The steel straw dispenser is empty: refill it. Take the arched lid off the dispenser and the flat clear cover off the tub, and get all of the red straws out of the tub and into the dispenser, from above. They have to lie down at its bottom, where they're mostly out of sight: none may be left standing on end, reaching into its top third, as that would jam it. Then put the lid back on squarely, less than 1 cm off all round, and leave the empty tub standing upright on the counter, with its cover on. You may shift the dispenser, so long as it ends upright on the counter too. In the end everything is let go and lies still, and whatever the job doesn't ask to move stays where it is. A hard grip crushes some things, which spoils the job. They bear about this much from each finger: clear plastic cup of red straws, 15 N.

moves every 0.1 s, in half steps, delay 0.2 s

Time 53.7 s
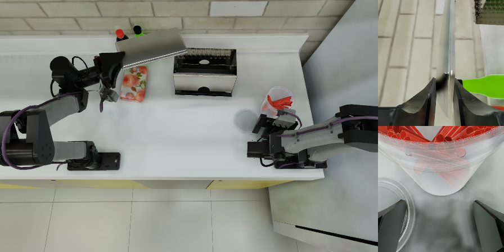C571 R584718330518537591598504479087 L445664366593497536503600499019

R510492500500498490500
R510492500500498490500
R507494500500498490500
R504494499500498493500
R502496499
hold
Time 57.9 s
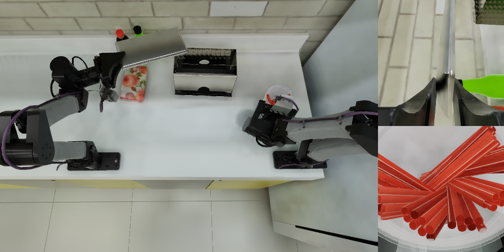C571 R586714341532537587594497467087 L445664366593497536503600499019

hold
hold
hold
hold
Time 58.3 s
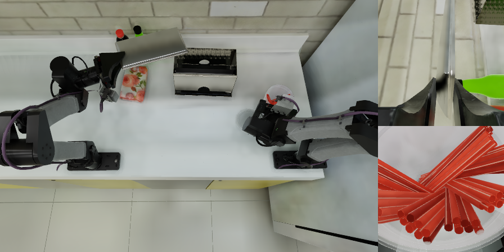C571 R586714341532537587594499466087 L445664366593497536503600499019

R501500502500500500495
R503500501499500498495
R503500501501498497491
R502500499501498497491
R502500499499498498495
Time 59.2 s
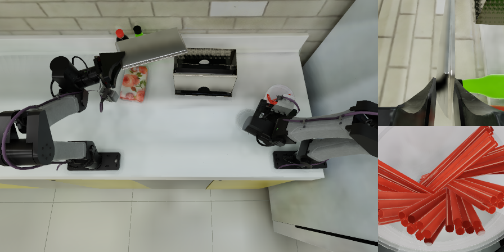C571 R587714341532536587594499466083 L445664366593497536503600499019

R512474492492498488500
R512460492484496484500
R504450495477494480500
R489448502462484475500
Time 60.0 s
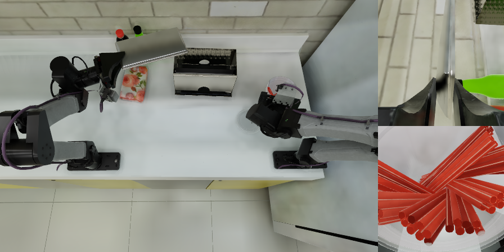C571 R586703344531548582595483474083 L445664366593497536503600499019

R459448535438426465500
R459446547449416467500
R459446554458408470500
R460444566470402474500
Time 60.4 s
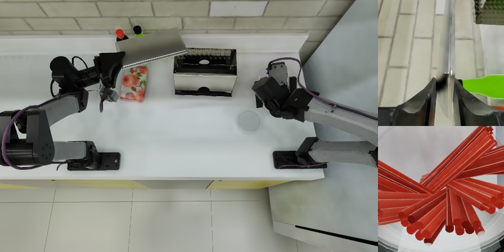C571 R583694351521565573593465505083 L445664366593497536503600499019

R456442578481400476500
R457436587495400479500
R456428595508402483500
R459422593519412489500
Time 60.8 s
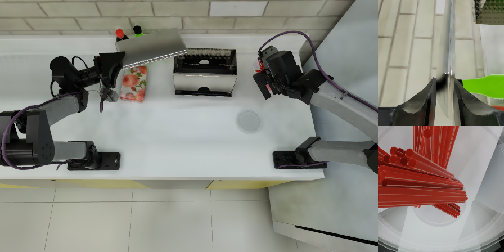C571 R583687362504574567577455545083 L445664366593497536503600499019

R461420592524424493500
R460430576523442501500
R459438561521460505500
R458450545517472510500
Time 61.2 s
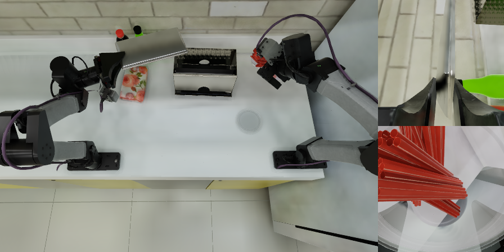C571 R584680372490573568555447565084 L445664366593497536503600499019

R459456535515480512500
R464460532515486514500
R465460531513488515500
R465460531513490515500
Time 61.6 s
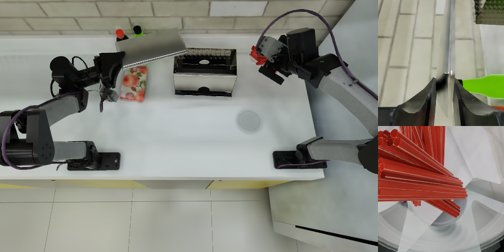C571 R583679374486572568548445568084 L445664366593497536503600499019

R465462531513490515500
R469466526512492514500
R480478516510494510500
R488490508503496505500
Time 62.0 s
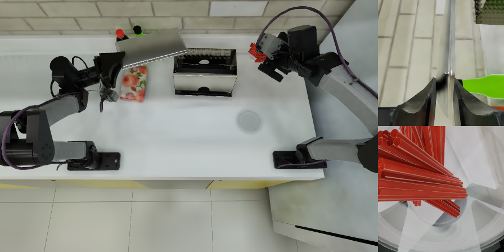C571 R580675377481568570549445567084 L445664366593497536503600499019

R495496503
hold
hold
R503502498
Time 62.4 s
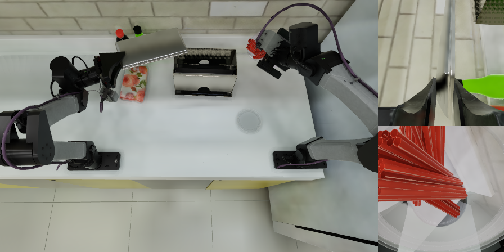C571 R578674378477567571549445567084 L445664366593497536503600499019

R503502498
R503502498
R503502498
R503502498
R503502498
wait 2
R502500496499504488500
R503498493499508477500
R493488493501508458500
R482482488501508441500
R471472489502508428500
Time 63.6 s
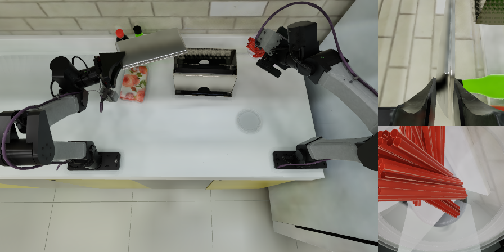C571 R577672379482567572546441566084 L445664366593497536503600499019

R468466488504510420500
R469468490504510420500
R472472487505510422500
R483482485505510426500
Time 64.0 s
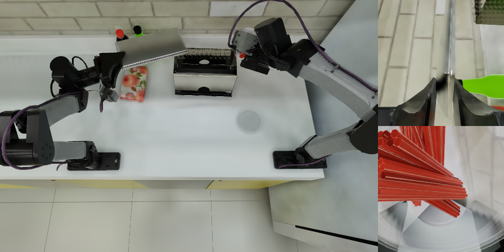C571 R563666380500567575524428565084 L445664366593497536503600499019

R484488484505510429500
R492492484504508435500
R493492486504508439500
R500492483504508442500
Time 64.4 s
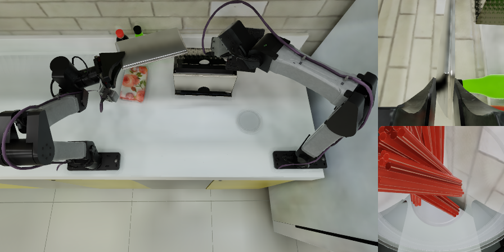C571 R553663380518562577502422563084 L445664366593497536503600499019

R503492483505508443500
R508492483506506445500
R509490482506506448500
R509486482506506448500
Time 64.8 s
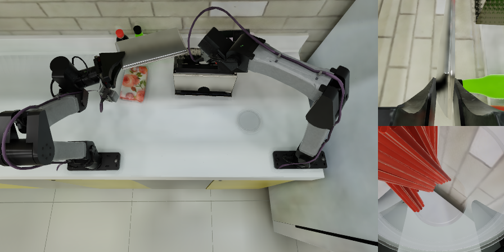C571 R547663380529556578488422561084 L445664366593497536503600499019

R506482484507504449500
R506484484506504452500
R506486484506504455500
R509488489504504463500
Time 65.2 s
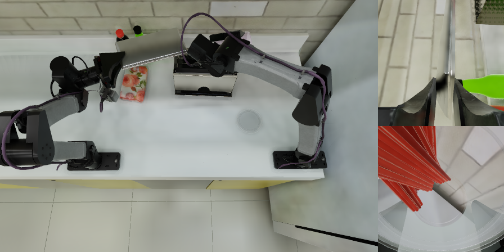C571 R545663380537549579476423560084 L445664366593497536503600499019

R513490491503504469500
R518490490503504472500
R518490490502502474500
R517494489502502474500
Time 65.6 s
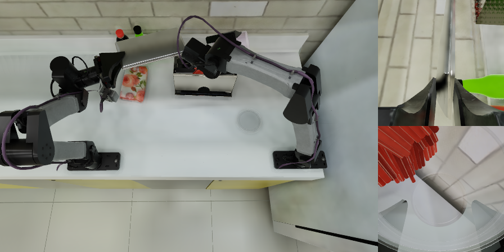C571 R543662380541546579472424559084 L445664366593497536503600499019

R517498489500502476500
R517498489500502476500
R515500490500502478500
R510498490499500484500
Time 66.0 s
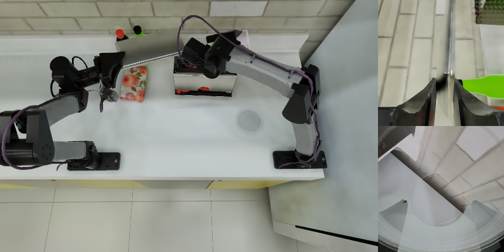C571 R544661380543544579470424558084 L445664366593497536503600499019

R507498493498500489500
R507500496498500494500
R503502498
R502504499
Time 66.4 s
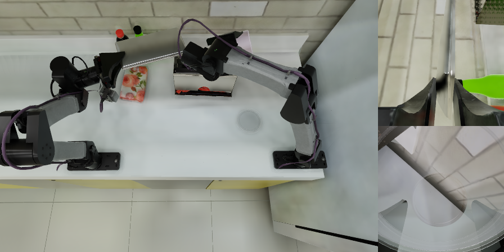C571 R545661379546541579466426558084 L445664366593497536503600499019

R502504499
R500504500
R500504500
R500504500
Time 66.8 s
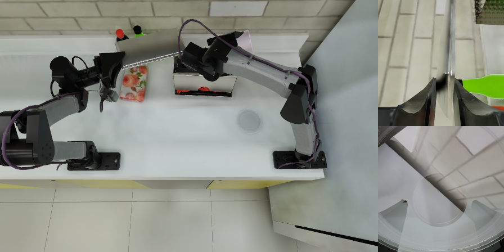C571 R545661379546541579465427558084 L445664366593497536503600499019

R500504500
R500504500
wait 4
R500508507498500516500
R501514512496498529500
R512516514495496554500
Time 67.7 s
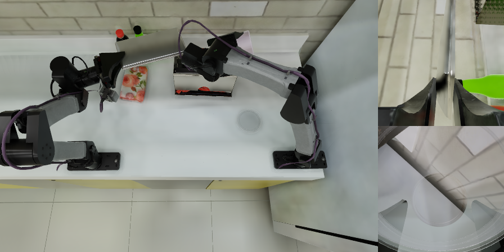C571 R545661379546541579465427559084 L445664366593497536503600499019

R521500513497496577500
R535476515497496599500
R537476519496494609500
R536488517497490616500
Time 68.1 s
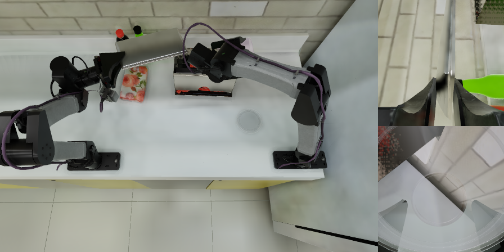C571 R552667378537555575481425564084 L445664366593497536503600499019

R530496516499486619500
R538504513502490620500
R543504514506498619500
R541512506513522608500
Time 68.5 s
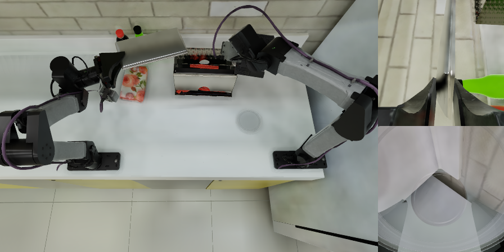C571 R569672377510571569521430569084 L445664366593497536503600499019

R536516500516544598500
R508516490521564580500
R492514484524580568500
R483504485536590560500
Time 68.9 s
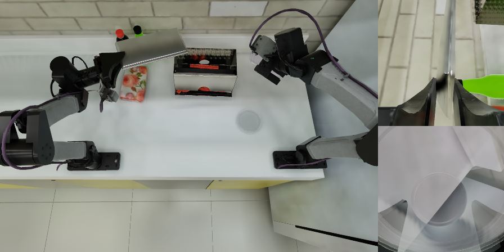C571 R585683372500575567561447559084 L445664366593497536503600499019

R488500486545598556500
R496500491554598555500
R502496496564598555500
R502498499573590557500
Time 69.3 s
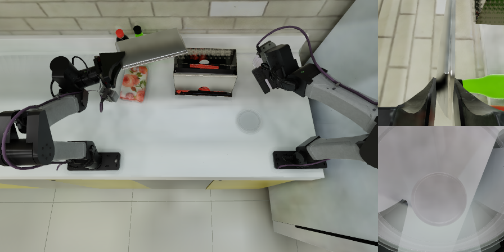C571 R585692364517570569587456523084 L445664366593497536503600499019

R503500501580584557500
R503498501583572558500
R504494502584564556500
R499498506575550550500
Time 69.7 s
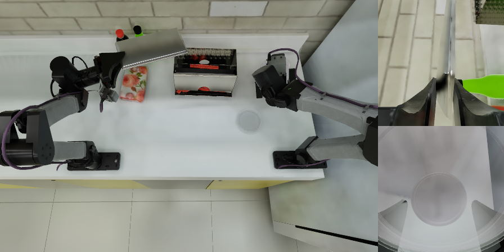C571 R587700357536555575592469478084 L445664366593497536503600499019

R494504509566538544500
R490514514549524532500
R487524513533514524500
R490518517522508519500
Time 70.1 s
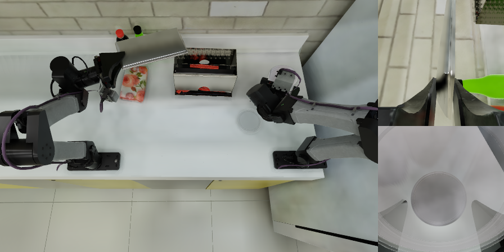C571 R590706354545541580589489456084 L445664366593497536503600499019

R491510516516506513500
R490496517513504513500
R490488517513504513500
R488484515513504513500
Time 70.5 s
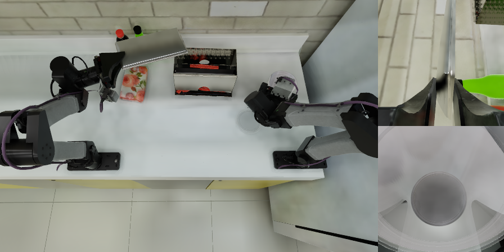C571 R590711353546539580588491453084 L445664366593497536503600499019

R490486514512502511500
R492486513511502509500
R492486513511502509500
R493486512510502508500
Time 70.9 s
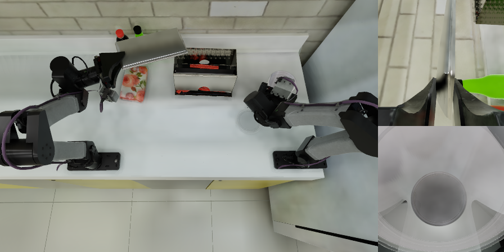C571 R590711354546539580588493453084 L445664366593497536503600499019

R494488509506502505500
R496492505
R497494502
R497494502
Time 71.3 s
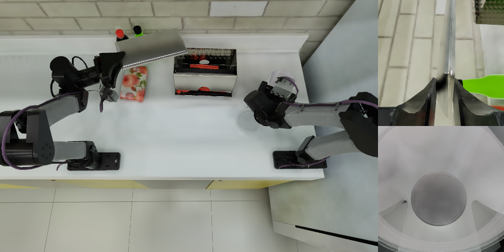C571 R589710355545537581588497452084 L445664366593497536503600499019

R497494502
R497494502
R497494502
R498496501
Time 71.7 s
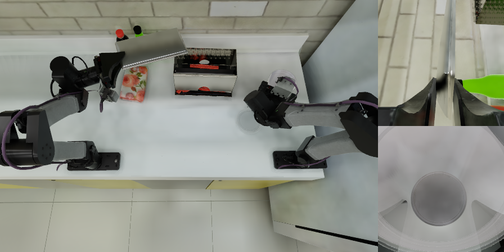C571 R589710355545537581588498452084 L445664366593497536503600499019

hold
hold
hold
hold
hold
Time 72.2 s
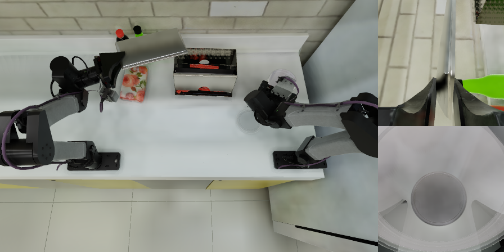C571 R588710355545537581588499452084 L445664366593497536503600499019

hold
R498504501500500500500
R495506503502500503500
R495516503
R497528502
R498536501
R503540498499500498500
R508536490499500498514
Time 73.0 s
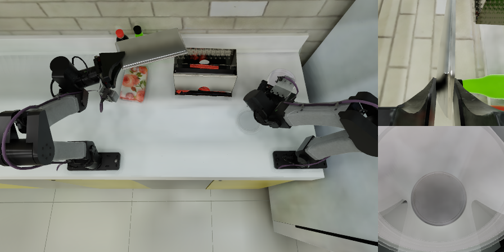C571 R588711356545537582588500452084 L445664366593497536503600499019

R509532484
R508528476498502497500
R508528468
R506528455494502492500
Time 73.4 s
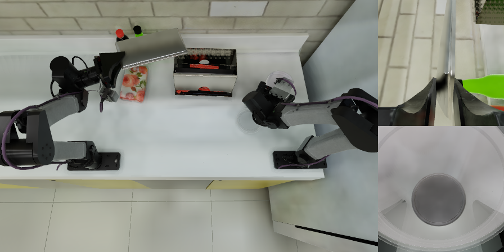C571 R588713356545536582587501451086 L445664366593497536503600499019

R510522450493502490500
R507508447488502489500
R507496447483500490500
R506480445476498490500
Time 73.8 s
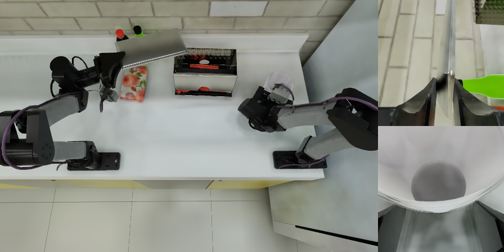C571 R585715350544537582588501452086 L445664366593497536503600499019

R504470442470494491500
R494476438453486491500
R487490434441478487500
R483518429419464477495
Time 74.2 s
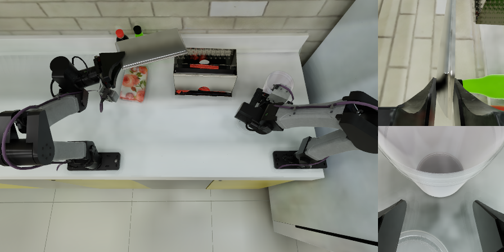C571 R581708345541544580589500455086 L445664366593497536503600499019

R478540425404450469495
R469544422398434468491
R461542420396424471491
R455536419401412475491
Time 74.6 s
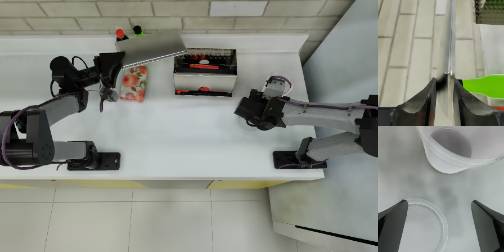C571 R575707339530567568595483475080 L445664366593497536503600499019

R451530417404406480491
R448520419411398490491
R444512424417396498491
R444504432428400505491
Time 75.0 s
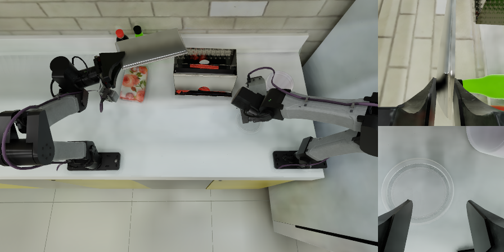C571 R566708332512588545594475523067 L445664366593497536503600499019

R443500437436404509491
R455500448451426509491
R467502459464446508491
R485508467473466504491
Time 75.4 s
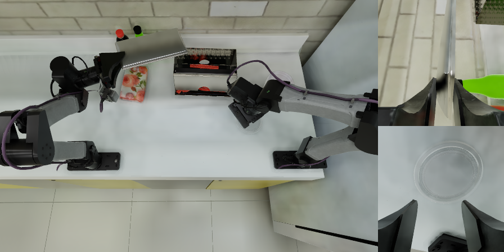C571 R556706327493597523576490564054 L445664366593497536503600499019

R494514473478478500491
R499516477482486498491
R498514479484490498491
R497514481484492498491
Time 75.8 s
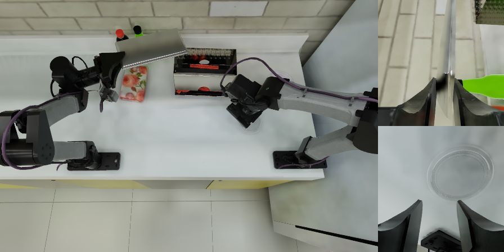C571 R554706326489598518569494572041 L445664366593497536503600499019

R497514481484492498491
R499512484487494499492
R499506488491496501495
R500502493
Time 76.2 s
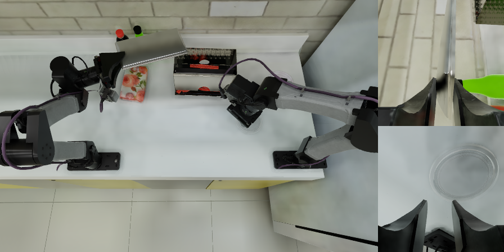C571 R554707324490599513567497574029 L445664366593497536503600499019

R501502497
hold
hold
hold
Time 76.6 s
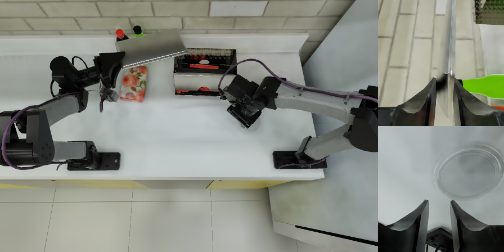C571 R554707324489599511566499575027 L445664366593497536503600499019

R494510499503500501500
R487520499504500502500
R485540496
R486560493503502505500
R488568489
R486564493503502505500
R484552501506504505500
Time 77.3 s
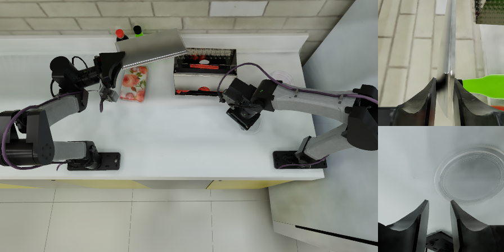C571 R555714322491599509565499576027 L445664366593497536503600499019

R486546505506504505500
R492536503505504504500
R496528501502504503500
R494520502502504503500
